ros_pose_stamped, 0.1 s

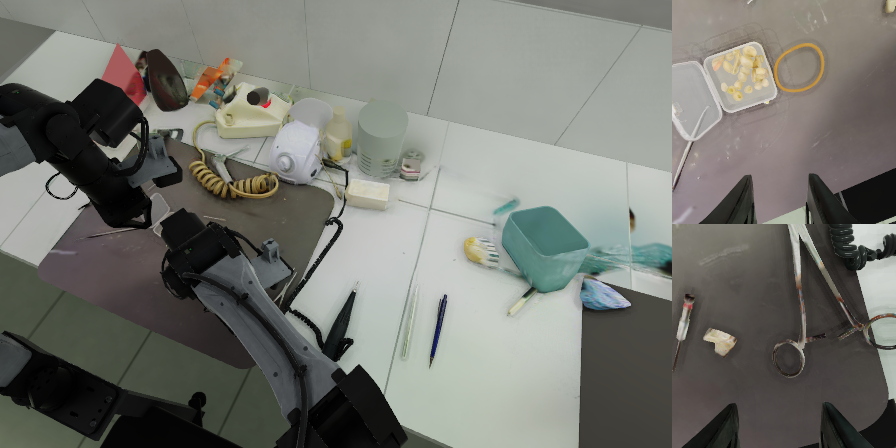R 222 104 58, 2 6 -100, -41 -91 -6, 41. L 286 310 142, 6 -4 -100, -46 -89 1, 27. Camera 101 -119 720, 45 18 -88, 38 -93 0
right_pose: {position: {x: 0.2218, y: 0.1042, z: 0.0577}, orientation: {x: -0.978, y: 0.207, z: -0.002, w: 0.031}}
right_gripper: {position: 0.0406}
left_pose: {position: {x: 0.2858, y: 0.3100, z: 0.1422}, orientation: {x: 0.971, y: -0.237, z: 0.032, w: 0.012}}
left_gripper: {position: 0.0271}

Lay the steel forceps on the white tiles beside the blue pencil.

right_pose: {position: {x: 0.2198, y: 0.1081, z: 0.0496}, orientation: {x: -0.978, y: 0.207, z: -0.002, w: 0.033}}
right_gripper: {position: 0.0411}
left_gripper: {position: 0.0270}
